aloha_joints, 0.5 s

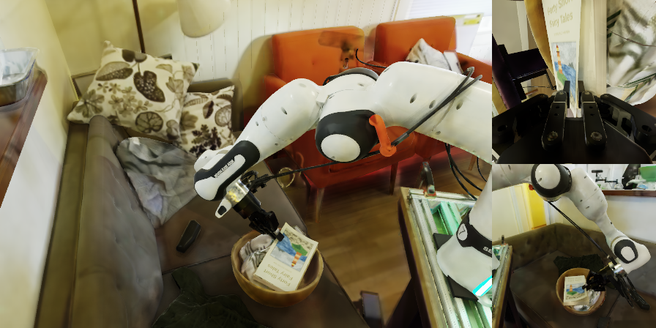R joints -8 77 -12 -66 12 90 -85, 445 -133 -111, -76 25 -60, 52 -34 -79, 11. Camera 408 522 678, 16 -77 -61, -98 -20 0
[-0.146, 1.336, -0.209, -1.157, 0.215, 1.564, -1.485, 0.13]

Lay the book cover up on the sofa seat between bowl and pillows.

[-0.130, 1.180, -0.228, -1.273, 0.206, 1.521, -1.493, 0.00]
